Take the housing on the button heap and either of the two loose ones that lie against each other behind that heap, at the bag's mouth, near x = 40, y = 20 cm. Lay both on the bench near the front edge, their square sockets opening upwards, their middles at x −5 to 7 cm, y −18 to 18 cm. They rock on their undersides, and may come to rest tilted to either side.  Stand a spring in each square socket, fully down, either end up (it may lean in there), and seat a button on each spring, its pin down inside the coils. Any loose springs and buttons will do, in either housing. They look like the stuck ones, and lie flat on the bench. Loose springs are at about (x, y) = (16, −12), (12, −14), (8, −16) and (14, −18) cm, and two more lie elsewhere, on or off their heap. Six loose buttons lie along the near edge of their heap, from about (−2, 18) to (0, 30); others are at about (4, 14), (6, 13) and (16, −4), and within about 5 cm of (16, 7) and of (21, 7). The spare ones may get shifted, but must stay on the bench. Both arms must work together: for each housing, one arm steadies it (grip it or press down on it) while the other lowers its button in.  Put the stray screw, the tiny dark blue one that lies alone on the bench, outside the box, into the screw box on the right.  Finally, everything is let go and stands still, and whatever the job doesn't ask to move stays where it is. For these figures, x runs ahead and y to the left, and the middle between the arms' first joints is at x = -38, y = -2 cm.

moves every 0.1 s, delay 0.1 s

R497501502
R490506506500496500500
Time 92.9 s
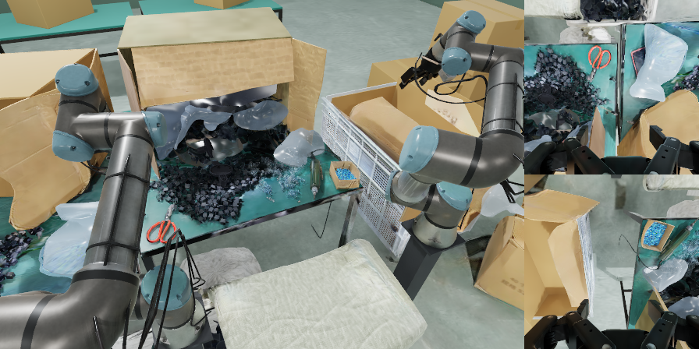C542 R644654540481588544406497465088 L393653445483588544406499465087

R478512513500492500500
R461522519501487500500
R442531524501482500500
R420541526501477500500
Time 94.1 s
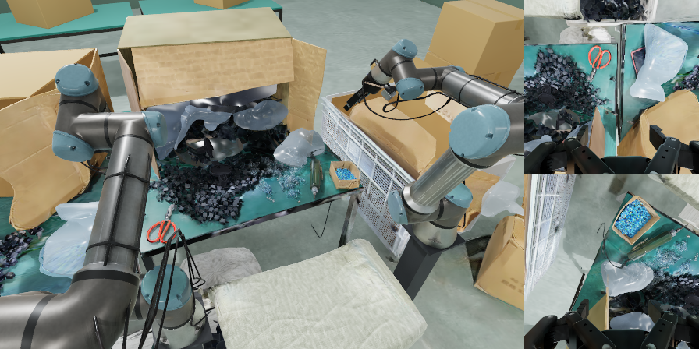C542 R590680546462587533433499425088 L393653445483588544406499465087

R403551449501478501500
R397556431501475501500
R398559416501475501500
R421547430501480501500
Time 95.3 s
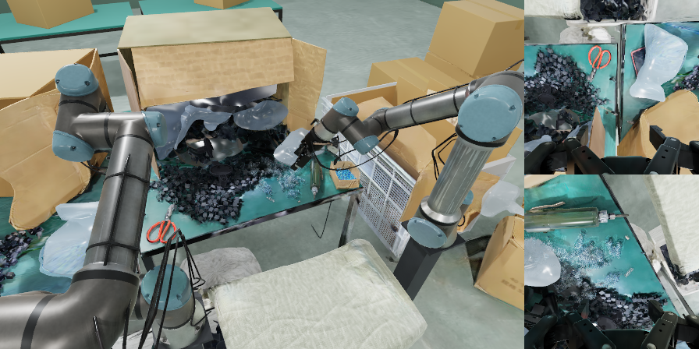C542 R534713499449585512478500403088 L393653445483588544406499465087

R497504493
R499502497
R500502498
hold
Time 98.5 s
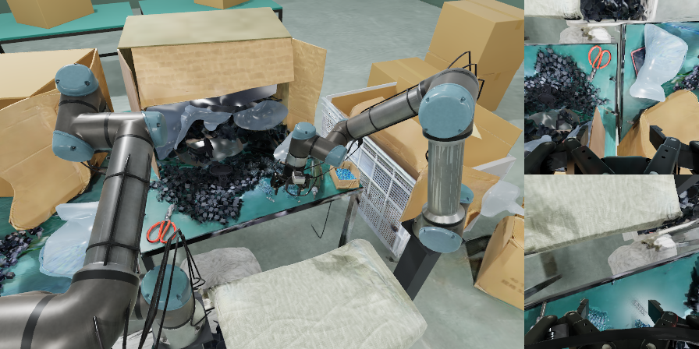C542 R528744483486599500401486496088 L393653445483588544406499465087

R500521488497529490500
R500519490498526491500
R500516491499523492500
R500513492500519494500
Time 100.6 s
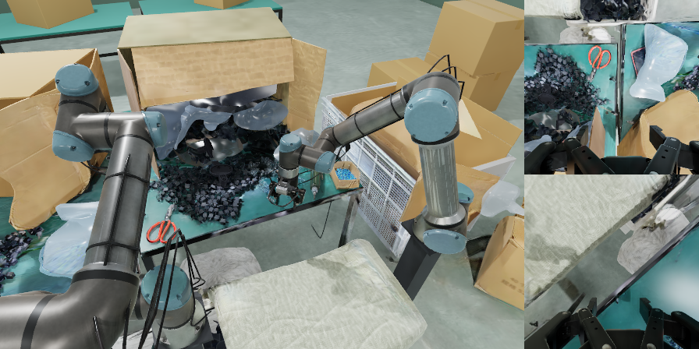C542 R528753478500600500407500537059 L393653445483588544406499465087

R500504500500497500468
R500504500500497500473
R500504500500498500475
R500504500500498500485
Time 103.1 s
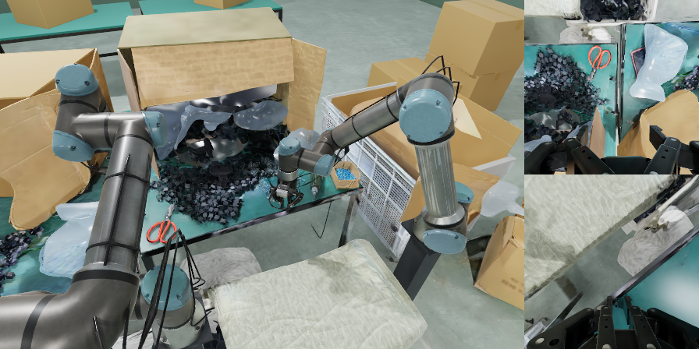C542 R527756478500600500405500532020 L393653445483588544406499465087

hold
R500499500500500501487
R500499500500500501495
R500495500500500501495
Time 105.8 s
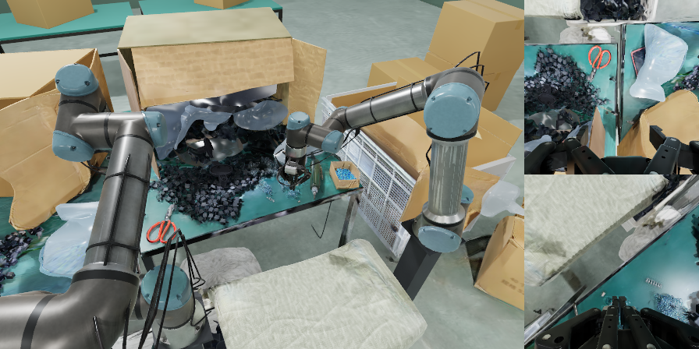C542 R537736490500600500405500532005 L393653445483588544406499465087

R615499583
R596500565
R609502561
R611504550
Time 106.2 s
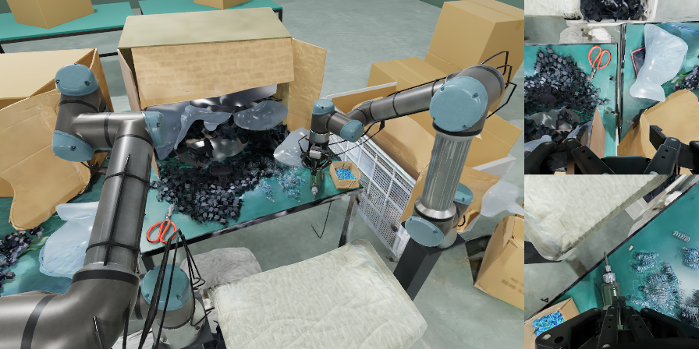C542 R558735508500600500405500532005 L393653445483588544406499465087

R608505541
R590505530
R562504518
R537503509
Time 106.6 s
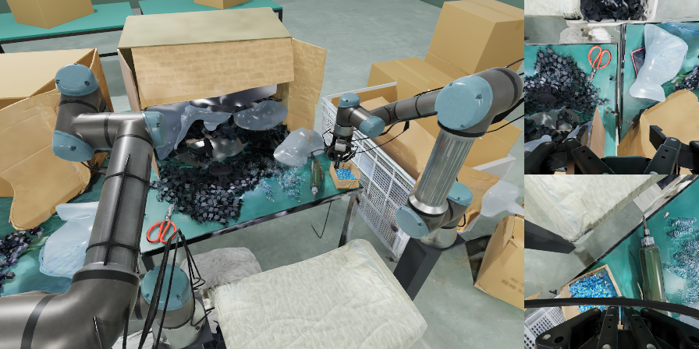C542 R586736520500600500405500532005 L393653445483588544406499465087

R520502504
R510501501
R504501500
hold
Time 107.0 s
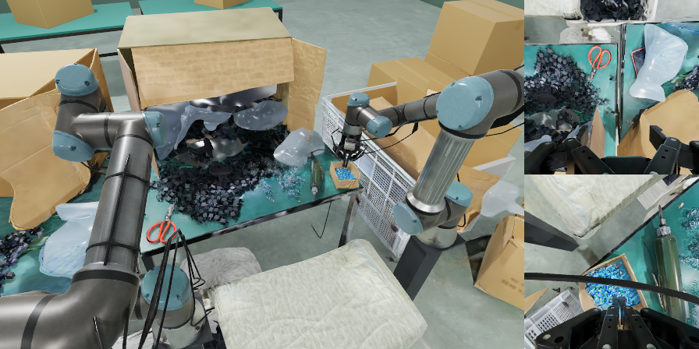C542 R593737522500600500405500532005 L393653445483588544406499465087

R497500499
R496500499
R496500499
R497500500
R498500501
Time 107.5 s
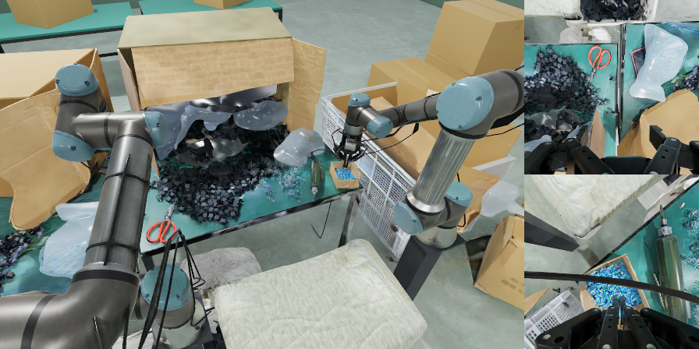C542 R594737522500600500405500532005 L393653445483588544406499465087

hold
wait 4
R501513501
R500538501
R501551499
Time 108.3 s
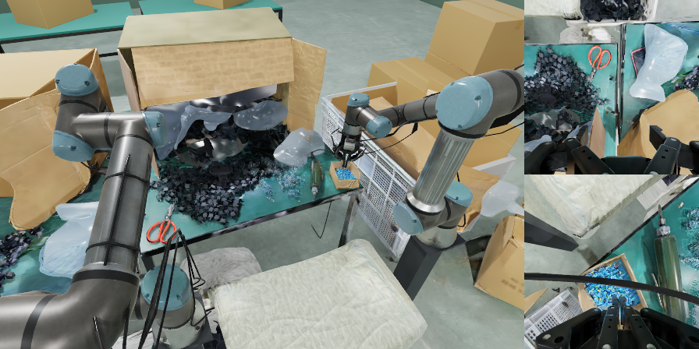C542 R593737522499600500405499532005 L393653445483588544406499465087

R501545498
R501532497
R501519497
R501510498
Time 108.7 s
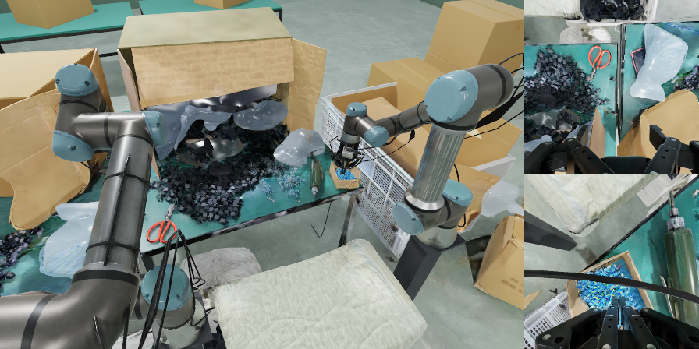C542 R593748523499600500405499532005 L393653445483588544406499465087

R501505498
R501502499
hold
hold
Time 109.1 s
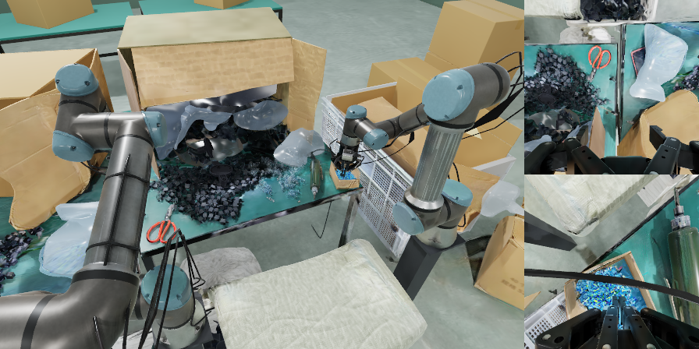C542 R593750522499600500405499532005 L393653445483588544406499465087

hold
hold
R500499500500500499519
R499498500500500500519
R499498501500500500519
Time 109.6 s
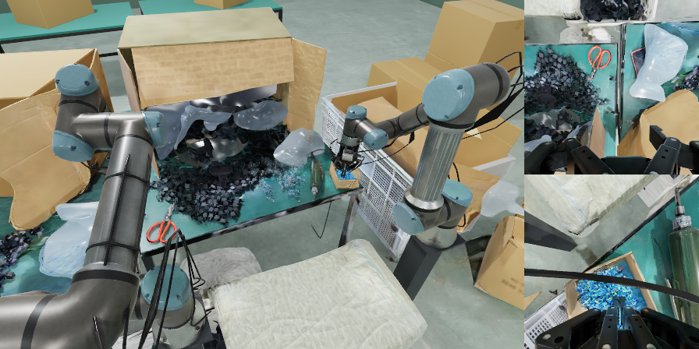C542 R593750522500600500405500532005 L393653445483588544406499465087

R499499501500500500519
R499499501500500500516
hold
hold
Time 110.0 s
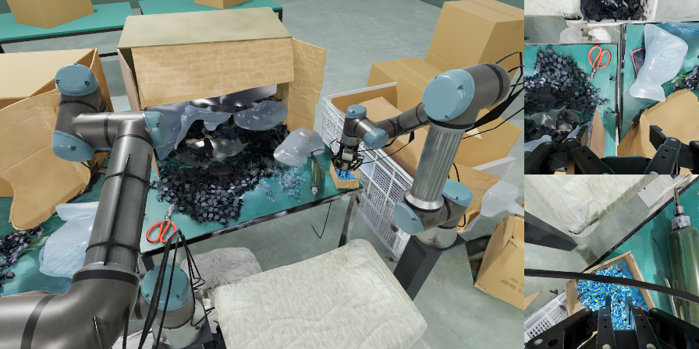C542 R593749522500600500405500532024 L393653445483588544406499465087

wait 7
R500492500
R500483500
R500469500
R500458500
R500448501506497505500
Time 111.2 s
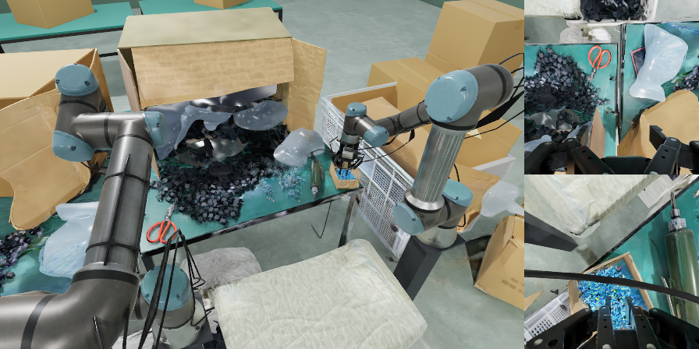C542 R593746522500600499405500532024 L393653445483588544406499465087

R499441501511494510500
R499436501516491515500
R499434501519489518500
R499449501518470513500
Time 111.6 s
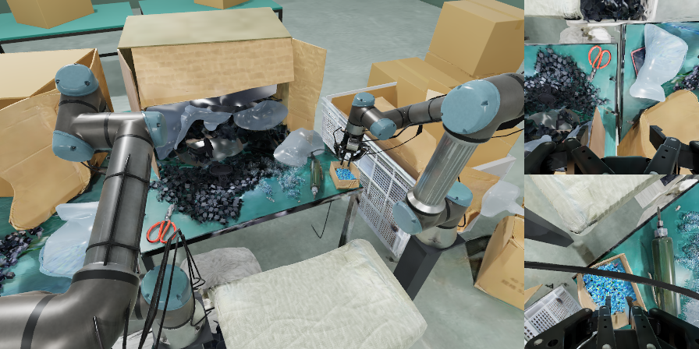C542 R593733522493600507404491528024 L393653445483588544406499465087

R499465500517452505500
R500480500516436497500
R500490500516426491500
R500495500516421488500
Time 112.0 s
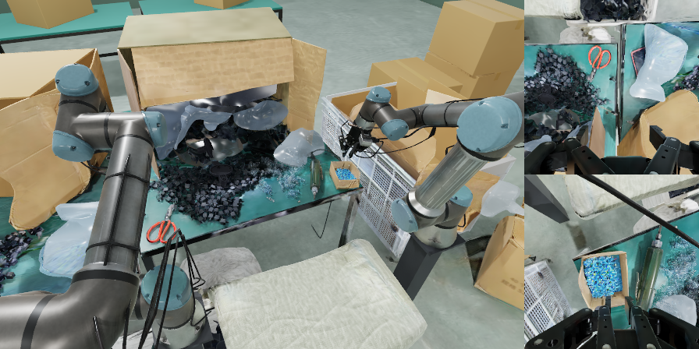C542 R593723523482597516402483492024 L393653445483588544406499465087

R500498500516419486500
R500499500517418486500
R500499500517417486500
R500499499517417485500
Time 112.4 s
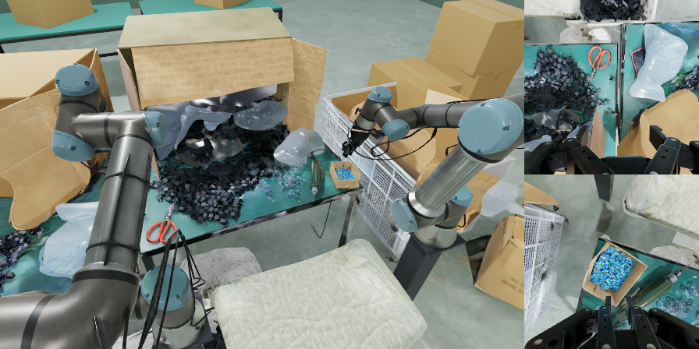C542 R593722523482597517422496438024 L393653445483588544406499465087

R500499499516416485500
R500499499516416485500
R500500500516416485500
R500500500513435488500
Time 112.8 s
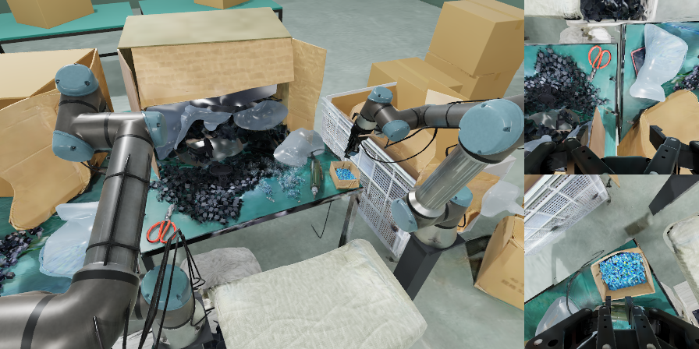C542 R593722523482597517489516402024 L393653445483588544406499465087

R500500500509455492500
R500499500505474495500
R500500500503487498500
R500500500501494499500
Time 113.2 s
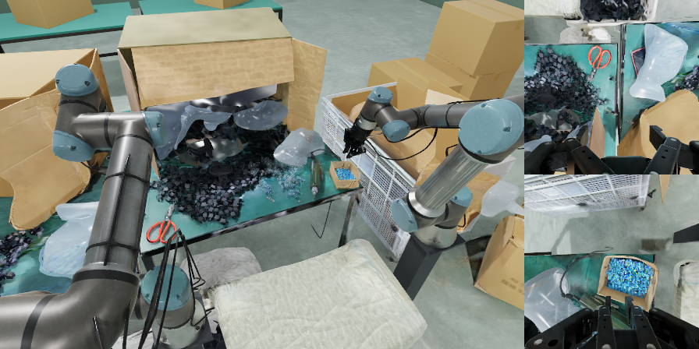C542 R593722523482597517533523408024 L393653445483588544406499465087

R498500500501495499500
R491502502503492499500
R481505505507485497500
R468509508511476495500
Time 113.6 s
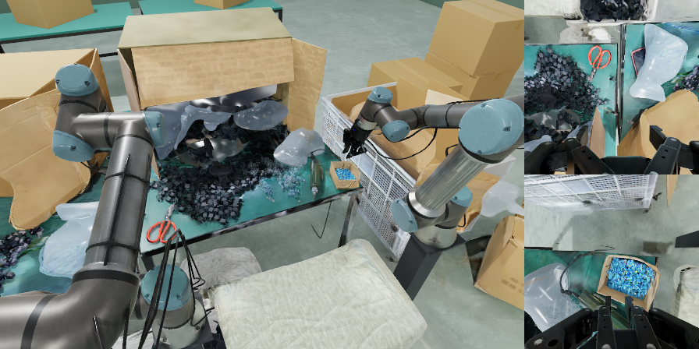C542 R593722523482597518538523411024 L393653445483588544406499465087

R453513510515467493500
R438516509519458492500
R424520505523450490500
R411524497527444489500
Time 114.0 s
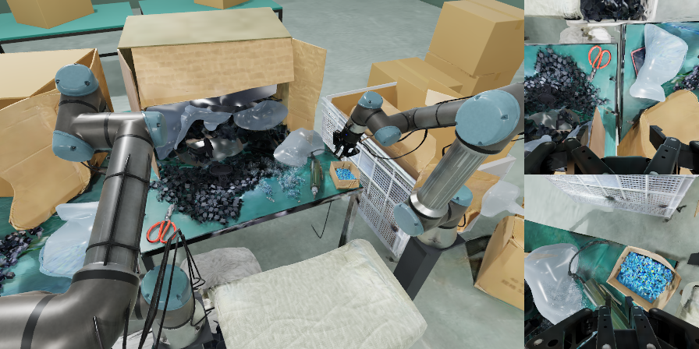C542 R582725525481595524562530428024 L393653445483588544406499465087

R401528487530440488500
R395531474532438487500
R392533461534437487500
R394535447535438488500
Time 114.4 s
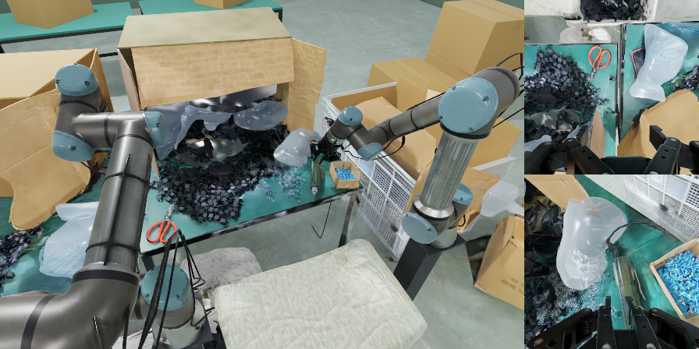C542 R560732524476590536591534476024 L393653445483588544406499465087

R400535436535440488500
R409535427534444489500
R420533423532449491500
R433531423530455492500
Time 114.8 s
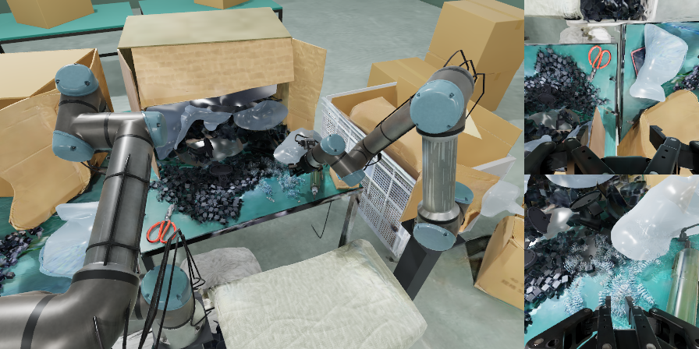C542 R535740510464582545592522533024 L393653445483588544406499465087

R446527428526461494500
R459522438521469496500
R472516453515478497500
R483511469510487499500
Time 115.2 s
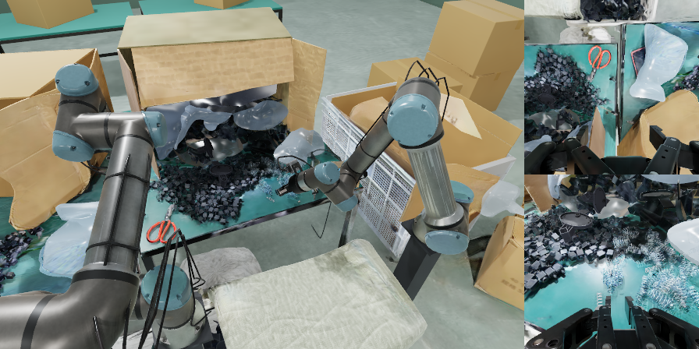C542 R520747493452573548575505566024 L393653445483588544406499465087

R490506483505493499500
R495503491502497500500
R497501496
R498501498
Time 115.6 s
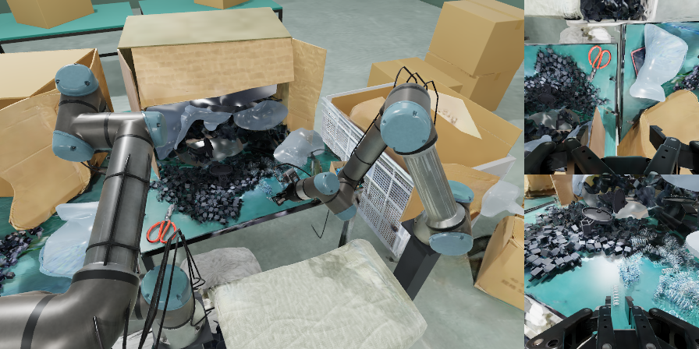C542 R517748487449571548569500573024 L393653445483588544406499465087

hold
hold
hold
hold
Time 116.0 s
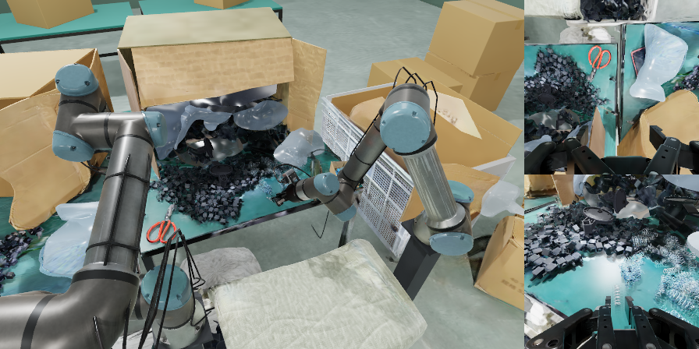C542 R517749487449571548568500573024 L393653445483588544406499465087

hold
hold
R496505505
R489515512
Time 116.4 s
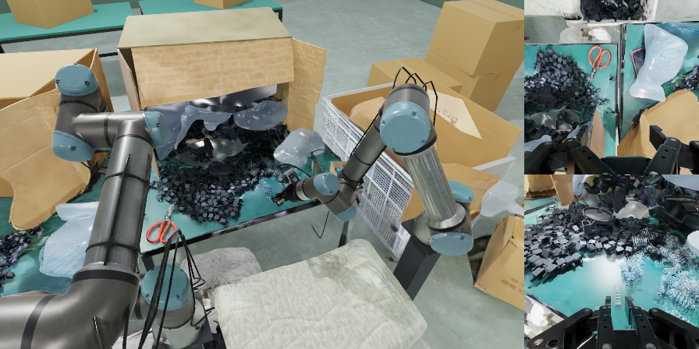C542 R517749487449571548569501572024 L393653445483588544406499465087

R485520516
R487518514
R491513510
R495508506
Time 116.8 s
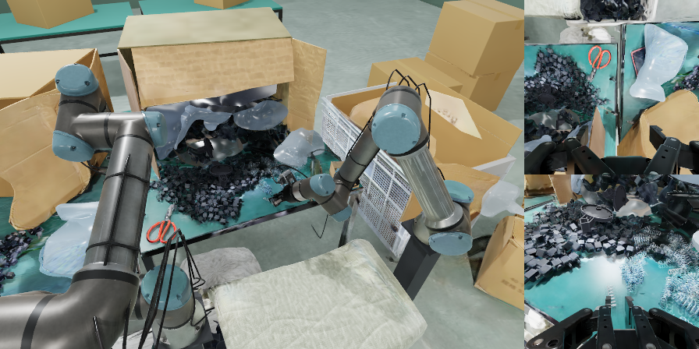C542 R514752489449571548569501573024 L393653445483588544406499465087

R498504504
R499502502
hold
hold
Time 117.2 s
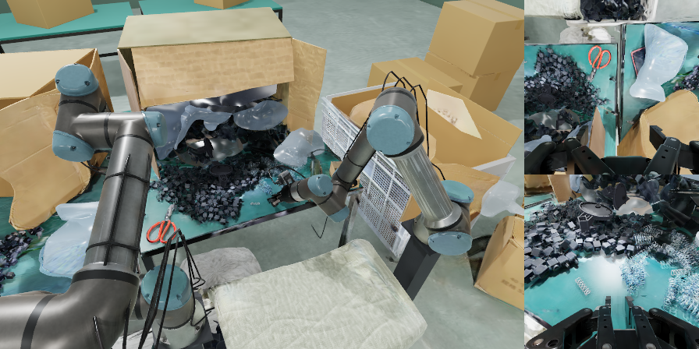C542 R513754491449571548569500573024 L393653445483588544406499465087

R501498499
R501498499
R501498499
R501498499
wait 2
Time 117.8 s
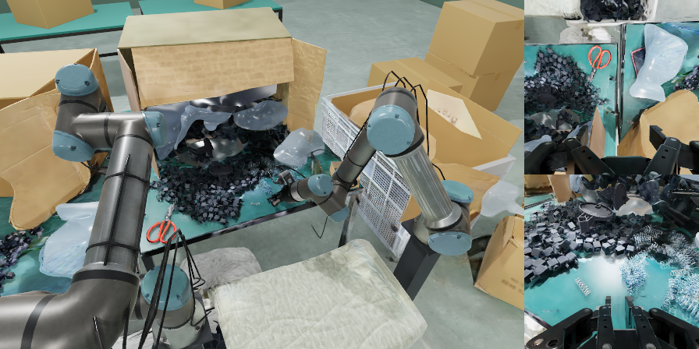C542 R513754491449571548569500573024 L393653445483588544406499465087

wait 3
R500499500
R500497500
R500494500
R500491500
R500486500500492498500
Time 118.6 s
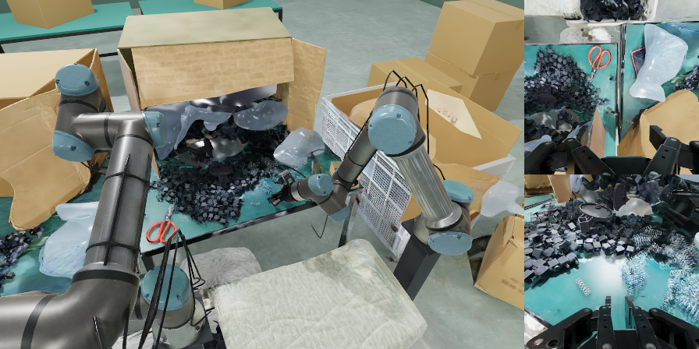C542 R513753491449571548569500573024 L393653445483588544406499465087

R500482499500485496500
R500479499500478495500
R500476499499474494500
R500481499499479495500
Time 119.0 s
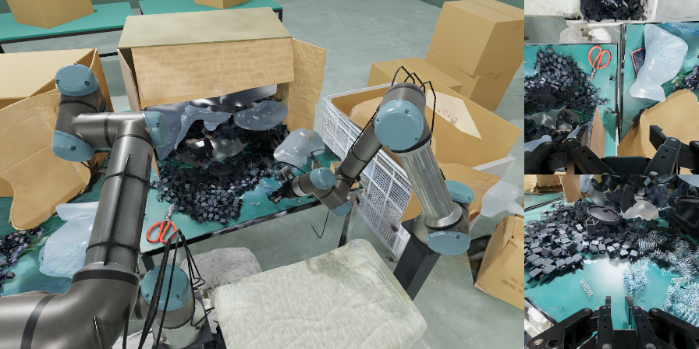C542 R513749491446572543561499579024 L393653445483588544406499465087

R500487500500485497500
R500492500500492498500
R500496500500496499500
hold
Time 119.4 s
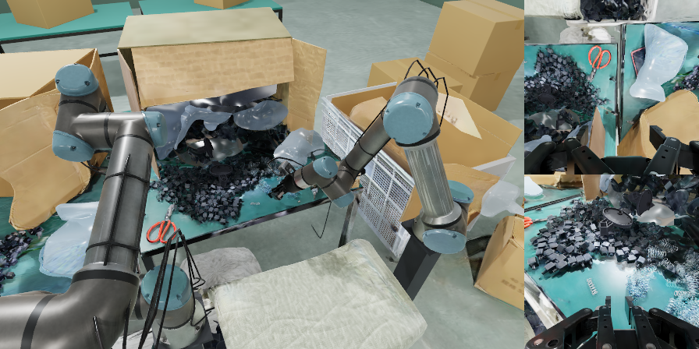C542 R513746491443574535549497587024 L393653445483588544406499465087

hold
hold
R497502499500497499500
R490506496499489498500
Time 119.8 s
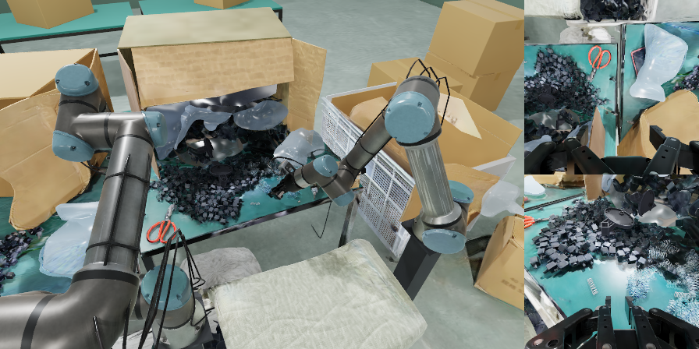C542 R513745491443575534548497588024 L393653445483588544406499465087

R481509492498479497500
R473511488497469497500
R470511485497463498500
R470508485497463500500
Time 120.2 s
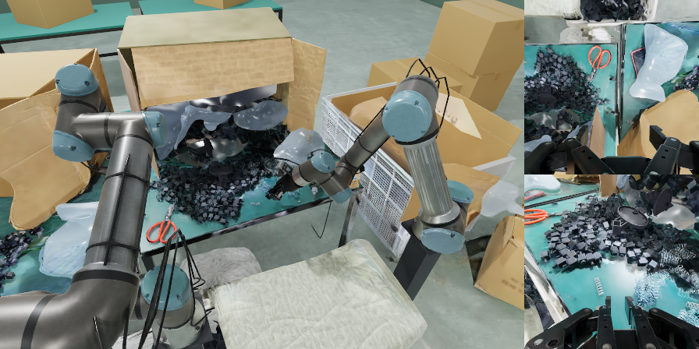C542 R509747489440577524534497594024 L393653445483588544406499465087

R476505487497469501500
R483503491498479501500
R490502495499487501500
R495501498499494501500
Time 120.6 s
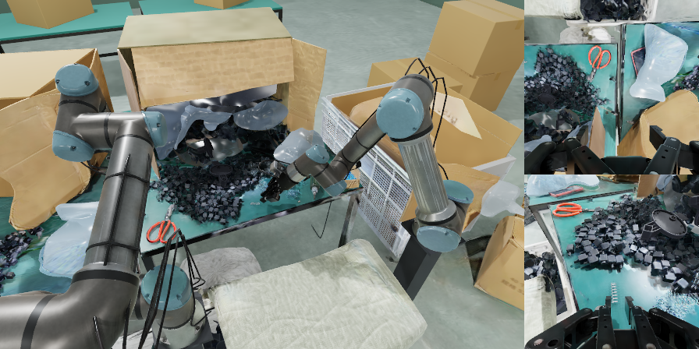C542 R503748485436577505508500600024 L393653445483588544406499465087

R497501499
hold
hold
hold
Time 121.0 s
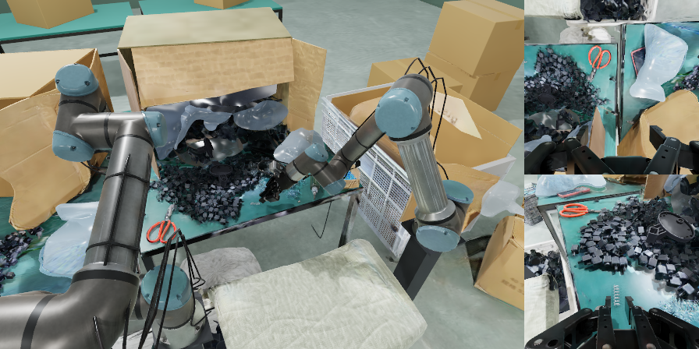C542 R502748485436576502504500600024 L393653445483588544406499465087

hold
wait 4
R495506500
R486517500
R481523500
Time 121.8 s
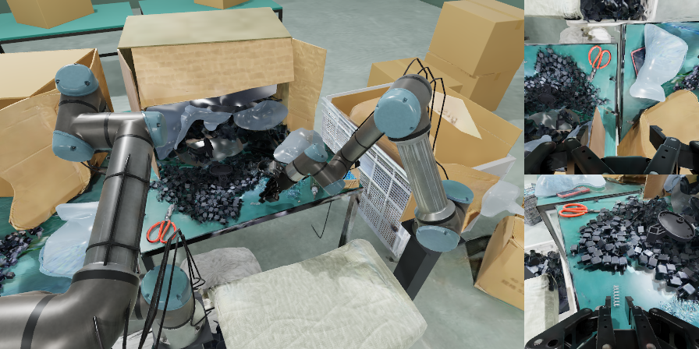C542 R502748485435576502504501600024 L393653445483588544406499465087

R483520500
R488514500
R493508500
R497504500
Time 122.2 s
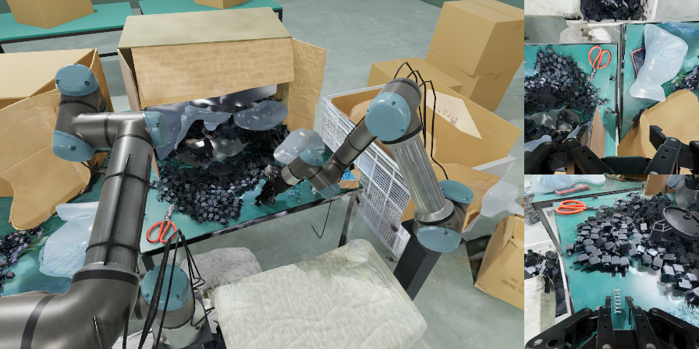C542 R498753485435576502504500600024 L393653445483588544406499465087

R499502500
hold
hold
hold
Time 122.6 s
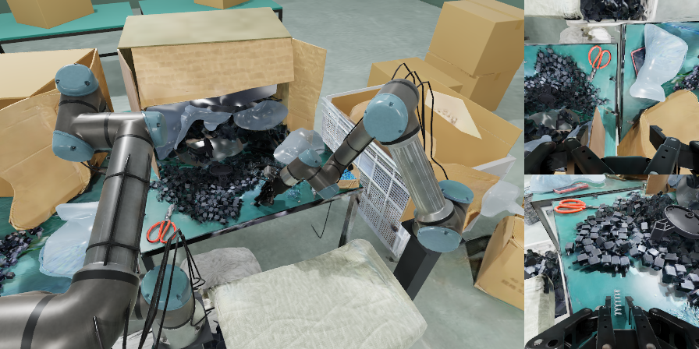C542 R497754485435576502504500600024 L393653445483588544406499465087

hold
R500499500500500500476
R500499500500500500476
R500499500500500500476
hold
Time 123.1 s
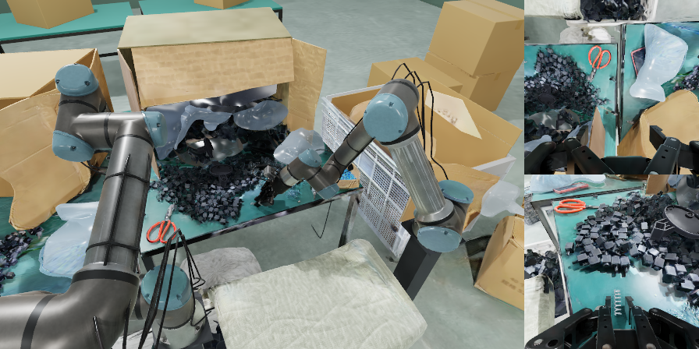C542 R497754485435576502504500600021 L393653445483588544406499465087

R500499500500500500483
R500499500500500500490
R500496500500500500490
R500493500500500500490
R500487500
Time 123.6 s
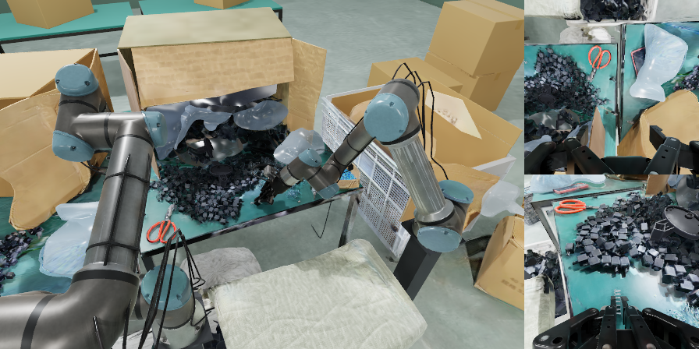C542 R497754485435576502504500600010 L393653445483588544406499465087

R500483499
R500480499494503503490
R500479499489505507490
R500484499475521507490
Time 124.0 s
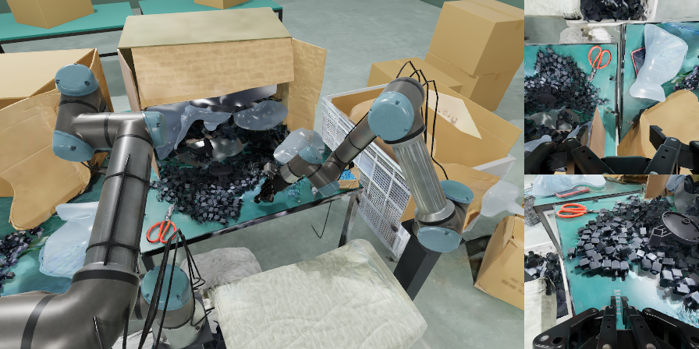C542 R497751485435576502504501600010 L393653445483588544406499465087

R500489500463535505490
R500493500453547502490
R500497501447555500490
R500498501444559499490
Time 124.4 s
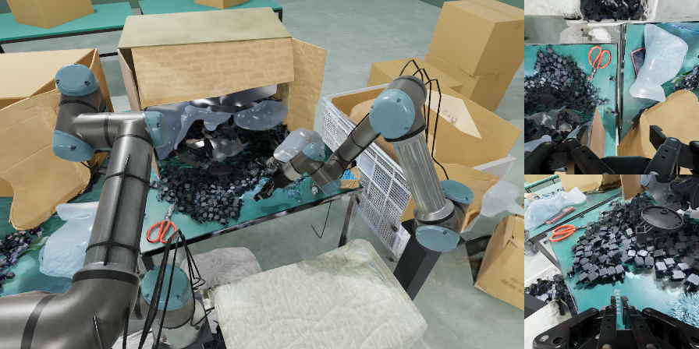C542 R497747485431573498523523595010 L393653445483588544406499465087

R500499501442561498490
R500500500441562498490
R500500500441562498490
R500500500441562498490
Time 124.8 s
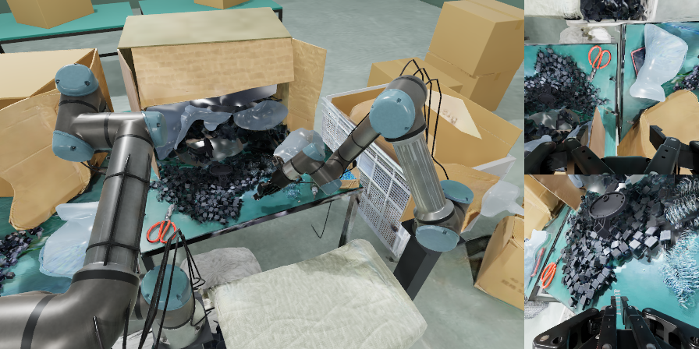C542 R497747485431572498564562545010 L393653445483588544406499465087

R500500500440562498490
R500500500440563498490
R500500500440563498490
R500500500454548498490
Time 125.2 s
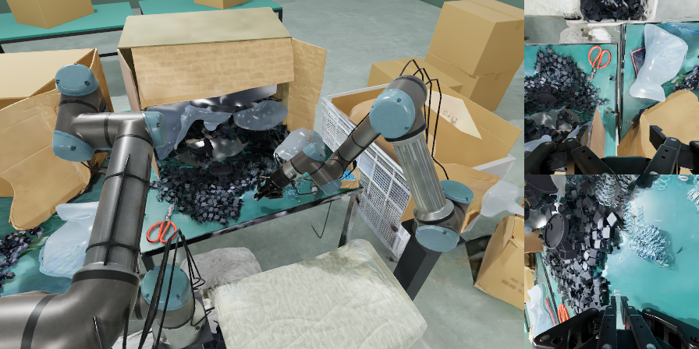C542 R497747485431572498571567476010 L393653445483588544406499465087

R500500500468533499490
R500500500481520499490
R500501500491510500491
R500501500496505500490
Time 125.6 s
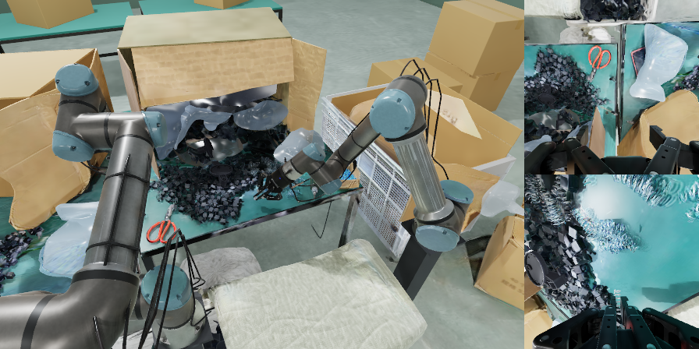C542 R498747485431572498556552436010 L393653445483588544406499465087

hold
hold
hold
hold
